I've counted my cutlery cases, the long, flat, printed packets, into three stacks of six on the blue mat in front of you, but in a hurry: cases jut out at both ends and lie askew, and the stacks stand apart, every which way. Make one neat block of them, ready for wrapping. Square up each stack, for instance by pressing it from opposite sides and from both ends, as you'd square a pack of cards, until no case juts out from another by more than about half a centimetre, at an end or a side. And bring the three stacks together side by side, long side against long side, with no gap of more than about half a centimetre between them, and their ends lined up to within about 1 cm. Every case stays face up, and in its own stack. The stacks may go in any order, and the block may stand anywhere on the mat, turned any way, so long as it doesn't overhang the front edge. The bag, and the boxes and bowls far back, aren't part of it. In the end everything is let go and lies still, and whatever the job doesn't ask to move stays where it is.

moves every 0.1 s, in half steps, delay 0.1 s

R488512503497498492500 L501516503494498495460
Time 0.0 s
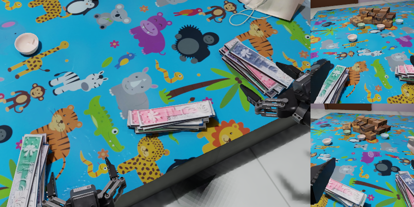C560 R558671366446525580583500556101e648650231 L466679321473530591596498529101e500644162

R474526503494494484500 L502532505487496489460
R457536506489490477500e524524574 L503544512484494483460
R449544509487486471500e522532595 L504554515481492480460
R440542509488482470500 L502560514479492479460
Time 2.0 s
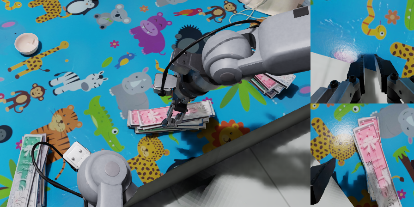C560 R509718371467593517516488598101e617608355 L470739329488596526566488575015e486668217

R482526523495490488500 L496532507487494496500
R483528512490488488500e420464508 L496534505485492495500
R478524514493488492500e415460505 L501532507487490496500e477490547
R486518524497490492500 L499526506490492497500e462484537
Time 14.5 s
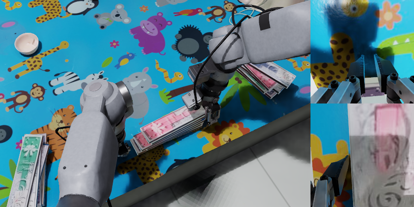C560 R537752381485599493456499590069e597610355 L483754354510599506455499589014e471651265

R561500530502500496491
R566500532503500495493
R542500523504500497460
R513500509502498501460e513506500
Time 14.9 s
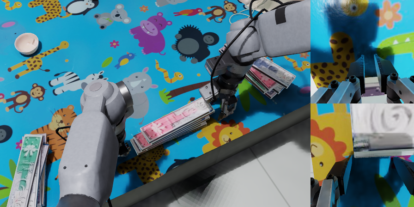C560 R548752386488599495457500590061e601608355 L483754354510599506455499589014e471651265

R489500495500498500462 L507500504
R475500488499500502481 L514500507
R462498482499500502493 L528498516
R457496479 L535496519
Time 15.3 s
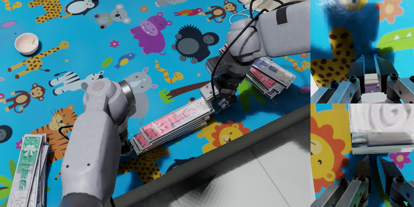C560 R548752387489599496457499590015e602609355 L486754355511599506455499589014e472651266

R455494478 L537492520
R459490480 L533490518
R469492487 L525492512
R474494490 L521496508499500497500
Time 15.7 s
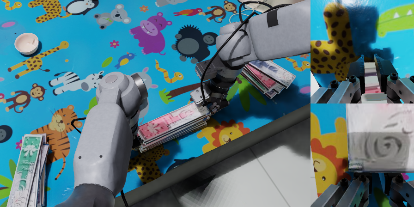C560 R542751383489599496457499590014e599609355 L492753359510599506455499589014e475651269

R484496492496500507500 L512498503502500492500
R484496492494498513500 L512498503505502489500
R484500492492498516500 L512502503506500487500
R487504494493500514500 L510504503507500486500
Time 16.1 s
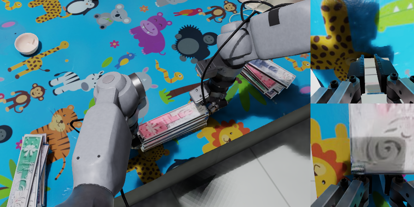C560 R540751383485599494457499590014e600609355 L493753360514599508455499589014e475651268

R487506494492500516500 L509506500508500484500
R487506494492500516500 L510508498507500486500
R500502500496500507540 L497502492501500494540
R512494503501498498540 L486496487496500503540
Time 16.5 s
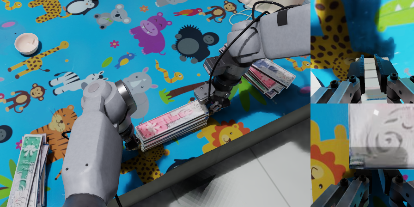C560 R540752383477597490457499590019e603612354 L493754360523597512455499589019e474652265

R513494506503498495540 L483496489496500507540
R512496508503500495539e508498502 L485496495499500506539
R504500502502500496527e505504498 L496498498499500502527
R493500496500500500516 L500500500499500502515
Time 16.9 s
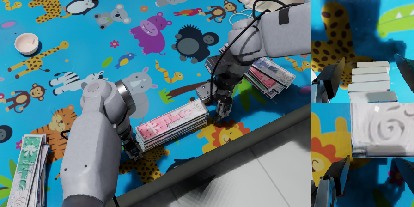C560 R542751384479597491457499590072e604611355 L491753358520597511455499589073e473652265

R474500485 L520500510
R458500477502500496500 L540500519498502504500
R446498474 L547498523
R448496475 L540498522
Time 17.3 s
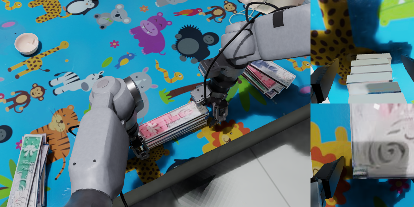C560 R538752381481598492457500590081e602612354 L496753361519598510455500589082e476652268

R472498489499500502463 L517500511499498502462
R490498497499500502463 L503502504499498502462
R497500501500500500472 L494502499499500502472
R498500499500500500491 L496502498499500502491
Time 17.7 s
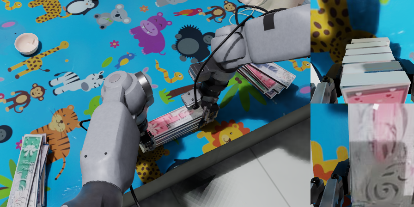C560 R533751379481598491457500590052e599612354 L500753363518598510455499589051e479651270

R498500499 L497502496
L497502496
hold
R500500500500500500521 L497500496500500500522
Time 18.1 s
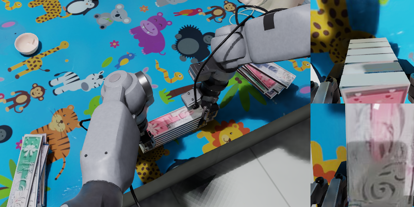C560 R533751379481598491457500590049e599612354 L500753363518598510455499589049e479651270

R502500501500498500521 L495500496500500500522
R518500509499498506517 L481500489503500495517
R532500516497500512505 L470500483505500489500
R552504525494502513500 L453504477507498486500
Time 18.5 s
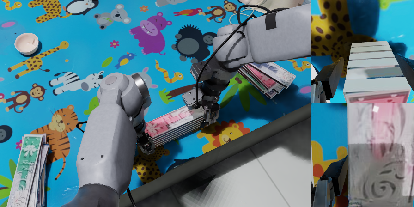C560 R534751380478597490456499590069e601612354 L498753361520597511455499590070e477652268

R548506525494500513500 L454504480507500486500
R531504519496502507500 L470502488504500491500e495510478
R514502511501502503460 L486500497504498497460e505512485
R501498503503500504460 L504498502504498500460
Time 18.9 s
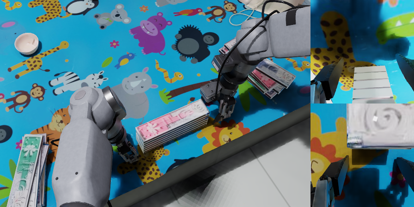C560 R543752384472595488457499590065e607614354 L489754358526596514455499590066e472653262

R496498498503500504460 L507498504506500501460
R493498496505500503473 L510496507506500501473
R482498491504498502485 L518498509502500501485
R480498486500498500493 L524498514502500501494
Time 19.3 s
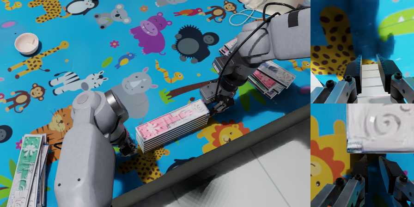C560 R541752384470595490457496590018e608613354 L491754358525595516455497589018e473655260

R486500493e501508498 L521498512
R485498495e504508497 L513496511
R481496493 L514496511
R478496489 L521496512
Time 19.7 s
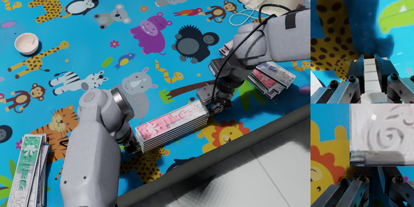C560 R540752383472595491457496590014e608614354 L493755359525596516455496589015e475655261

R479496488 L521494512
R478488487 L522484513
R476480486 L524476514
R476482486 L524478514
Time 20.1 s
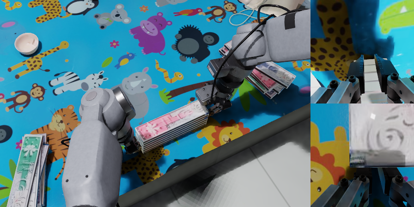C560 R540752383472596491457496590014e608614354 L493754359523596516454497589015e475655261

R478488487 L523482516504502495500
R478492485 L522486515503502495500
R478492487 L524486514503502495500
R478494487 L523486516504502495500
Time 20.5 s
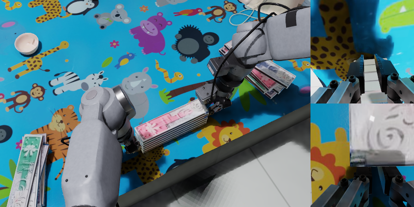C560 R540751383472596491457496590014e609613354 L493754359523596515454497589015e475655261

R479494488 L525486517504502495500
R478494487 L523486516504502495500
R478494487 L524486514504502495500
R478494487 L524486514504502495500
R465494512 L512486539504502495500
R455494534 L501486563504502495500
R456492530499500506500 L501484556
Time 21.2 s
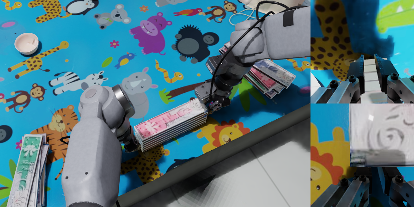C560 R538751385473596491457497590014e606614354 L492754361523596515454497589015e475654264

R459492525499500506500 L507484550
R462494519497498505500 L508488546503502495500
R457492524 L504486551
R462492519 L508486544
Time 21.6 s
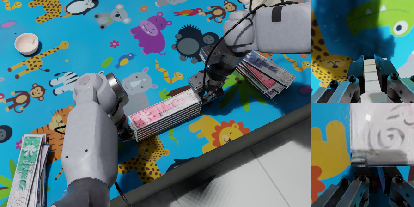C560 R535750392473596491457496590014e600617352 L488754368523596515454497589015e478649272

R466498510 L513490537
R468500507 L515490534
R471498499 L517488528
R475498497 L517490524504502495500
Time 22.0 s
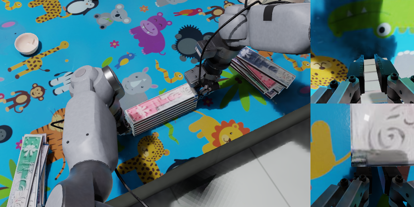C560 R533751396473596491457496590014e594620350 L487754372523596515454497589015e480646278

R478500496 L516494521504502495500
R481504497 L512496517
R487504500 L508496515
R489502499 L508496515
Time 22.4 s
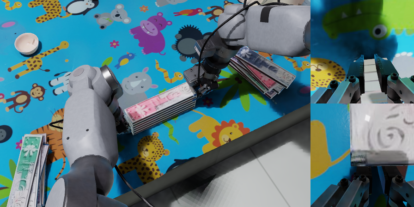C560 R532752397472596491457496590014e592623349 L486755373524596516455497589015e481644281

R489500499 L509494513
R490498497 L510494512
R489498495 L511494510
R489498495 L511494510
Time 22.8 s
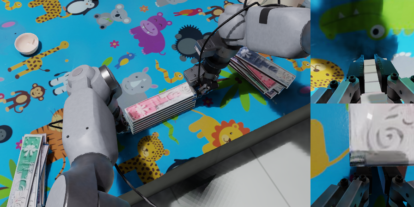C560 R532752398471595491457496590014e591624348 L486755374525596516455497589015e481644281

R489498495 L511494510
R489498495 L510494507
R489498495 L510494507
R490498493 L508494506
R490498493 L508496506
R490498493 L508496506
R490498493 L508496506
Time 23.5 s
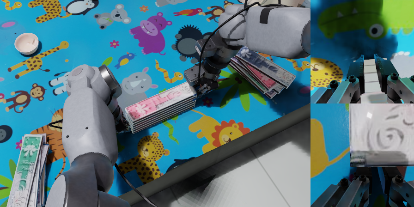C560 R532752398471595491457496590014e591624348 L486755374525595516455496589015e481644281

R490498493 L508496506
R490498493 L508494506
R489498495 L510494507
R489498495 L510494507
R489498495 L508494506
R490498493 L508496506
R497498496 L499496502
R506498501 L492496498
R518484509499502502500 L478492491
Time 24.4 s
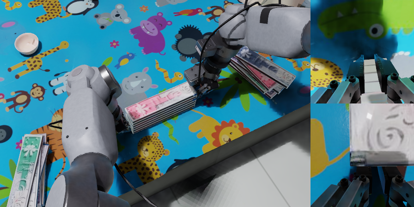C560 R532752398471595490457496590014e592624348 L486754375525595517455496589015e480644281

R534470517500508500500 L468492484
R533446518501520498500 L468496465
R520430510498528499500 L478498449496498503500
R503444495497520501500 L490502457
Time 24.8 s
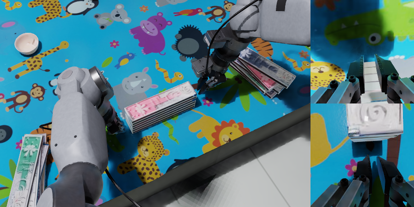C560 R537745401470595493466496594014e601616353 L482752371526595517455496589015e476646276

R504448493499522502540 L506502456497502505500
R512444497498530499540 L514502440494502508500
R519440507498534499540 L521506426490502511500
R513446509500534500540e569478496 L522504428491500513500
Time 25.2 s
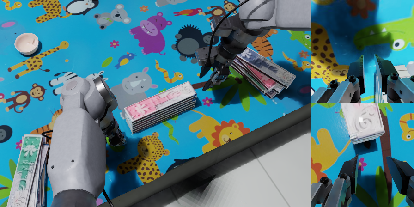C560 R538735401468595498483497598043e613607356 L483752363523596515455497589015e472650267

R525466517498536499540e560494491 L524502432491502513500
R533480527497536501534 L523504429492502512500
R546496538498536499518 L523504429493502510500
R553502546498536499507 L523506426493502510500
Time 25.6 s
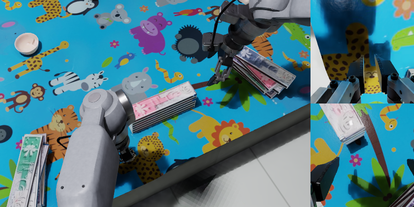C560 R542727406468595506511498599096e624604355 L488752349514599509455499589015e470655256

R554506549499538497500 L519506438495500506500
R559506553501538498500 L516504450
R556506550500536500500 L502504470
R560508550499538497500 L494504484
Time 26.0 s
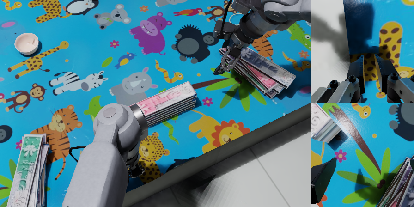C560 R551727415469594513536499593099e629606353 L493752339512599507455499589015e469657249

R558506550499538497500 L493504492
R553506546498534499500e505498498 L491504491
R542506532499522497500e501490503 L495504493
R541506529502518496500 L497502496
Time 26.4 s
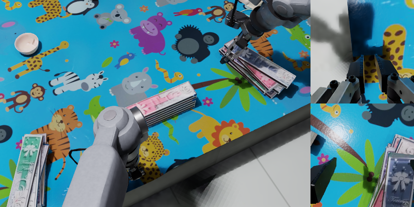C560 R559728423473594519558500582099e631608352 L492752338511599506455499589015e468657247

R530502526501518498500
R533504523499518497500
R532504520499516497500
R524504514498512499500e495486506
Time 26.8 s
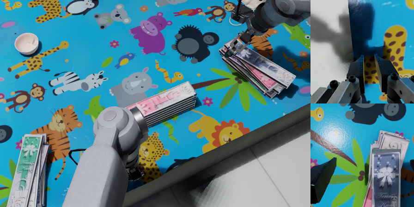C560 R563728428476594523567499574099e631608352 L492752337511599506455500589015e468657247

R523504511499508497500e492482507
R525502517502506496500
R522502515501508498500
R522502515501510498500
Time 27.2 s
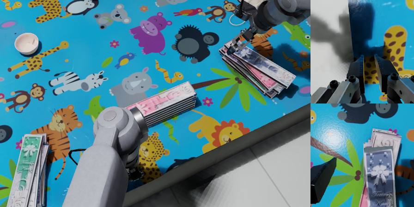C560 R566728430477594523571500570099e630606353 L492753337511599506455500589015e468657247

R521502512501510498500
R518504509499506497500e490484506
R516504503e490484506
R514500507
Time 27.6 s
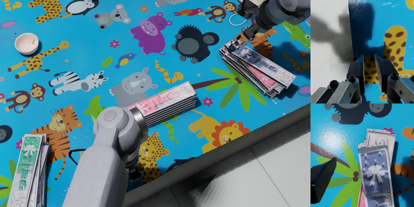C560 R567728432478594524575501566099e629606353 L492753337511599506455500589015e468657247

R512500503
R513502502
R513502502
R510502503
R506500501
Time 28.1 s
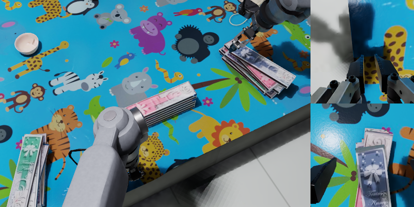C560 R568728432479595524575500566099e628605353 L492753337511599506455500589015e468657247

hold
hold
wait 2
R502522505502506501500
R505544513503512504500
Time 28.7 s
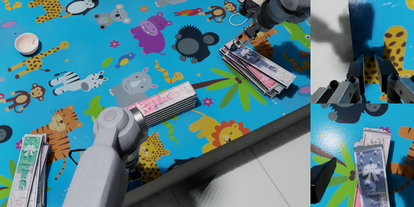C560 R569729433479594525575499566099e628606353 L492753337511599506455500589015e468657247

R502566505503508504500
R501574503
R500570500
R503562504
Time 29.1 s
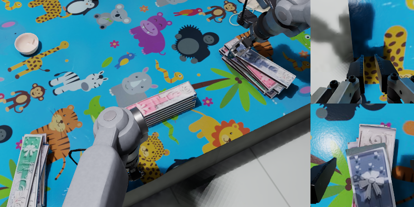C560 R569741434478594527578500563099e622614352 L492753337511599506455500589015e468657247

R506558505
R507538504501500498460
R505518503501500498460
R504504506500500500460
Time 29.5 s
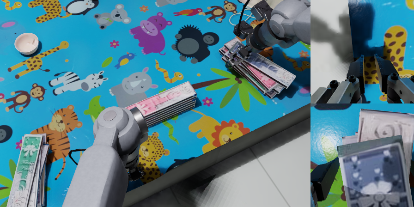C560 R569750434479594527578499563082e615622350 L492753337511599506455500589015e468657247

R499504502500500500473
R500506500500500500486
R500508500500500500493
R502506496500500500540
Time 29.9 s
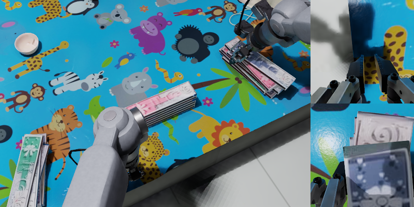C560 R569751434479594527578500563052e614622350 L492753337511599506455500589015e468657247

R506506492500500500540
R521502470497500496540
R539500452492500494521e549464508
R533500447489500495509e543466508
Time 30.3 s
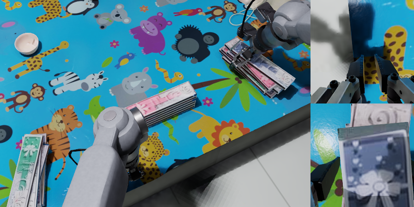C560 R573751431481595526578499562094e618621350 L492753337511599506455500589015e468657247

R533500445492498494500
R536500440491498496500
R540502437489500495500
R519500460493500496500
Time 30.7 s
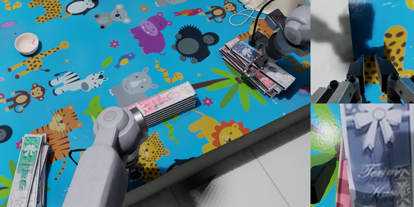C560 R580751422484596521578499563099e627615351 L492753337511599506455500589015e468657247

R512502466495498497500
R518502469495500497500
R527504467494500495500
R520502472495500496500e505482504
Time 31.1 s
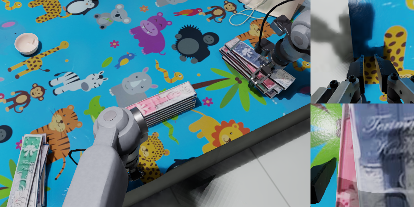C560 R586752414488598517578499563099e632612350 L492753337511599506455500589015e468657247

R511502477e502482505
R512502484498498499500
R507500490
R501498498498500499460
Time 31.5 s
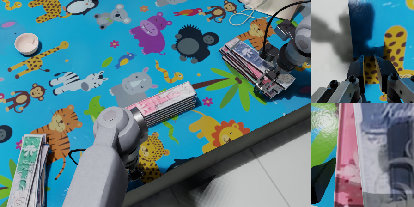C560 R589752410489598515578499563099e633610351 L492753337511599506455500589015e468657247

R498500499500500500460
R498500499500500500460
R498500499500500500474
R499500502500500500487
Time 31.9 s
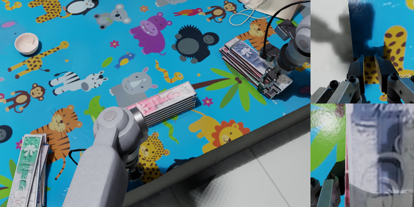C560 R589752410490598514578499563056e633609351 L492753337511599506455500589015e468657247

R498500499500500500494
hold
hold
hold
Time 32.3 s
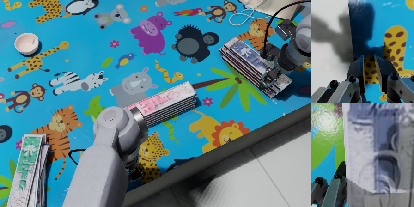C560 R590752410490598514578499563049e633609351 L492753337511599506455500589015e468657247

R498500499500490500500
R498500499500480500500
R499500502500472500500
R501500503500466500500
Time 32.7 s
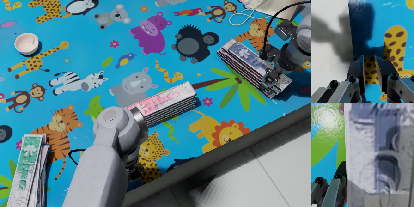C560 R589752409488598513571499570050e632609351 L492753337511599506455500589015e468657247

R503500504500464500500
R504500506503464499500
R505500507503462499484
R506500505501462498484
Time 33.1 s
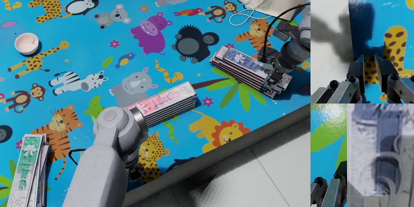C560 R588752409484598509550500587050e629608352 L492753337511599506455500589015e468657247

R508496506501462498485
R505490507503462499490
R505486509503470499490
R502482510503476499490
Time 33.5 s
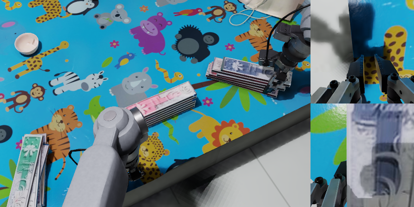C560 R589751408483598504525500597050e625608353 L492753337511599506455500589015e468657247

R500484509502480501490
R499490506500490500490
R501494507
R501496507
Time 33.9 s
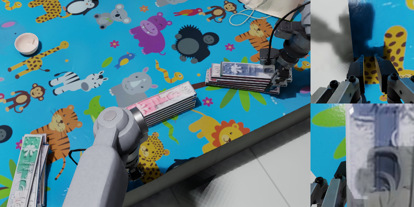C560 R589749409483598502514500599049e624607354 L492753337511599506455500589015e468657247

R502498505
R502498505
R502498505
R502498505
R503498504
hold
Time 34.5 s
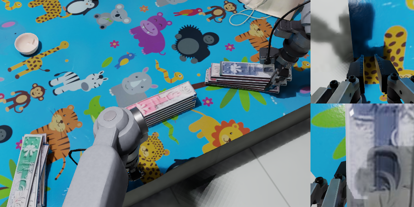C560 R589749409483598503514500599049e624606354 L492753337511599506455500589015e468657247

hold
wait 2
R505500489500490500490
R510500480500482500490
R514502467499472502490
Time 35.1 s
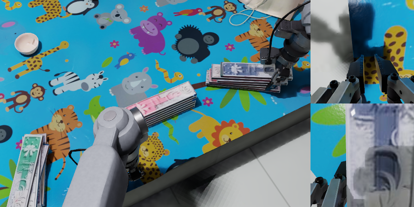C560 R590749409483599503510499599049e624606354 L492753337511599506455500589015e468657247

R516502459499466502490
R517500455499464502490
R516500454499464502490
R487500449499470502490
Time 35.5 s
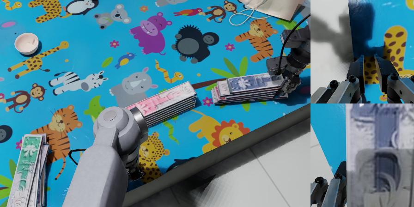C560 R594749402483599499486499599049e626603354 L492753337511599506455500589015e468657247

R459500442497476501490
R449498444497482501490
R446498451499486502490e502494501
R445500453499488502490e500498500
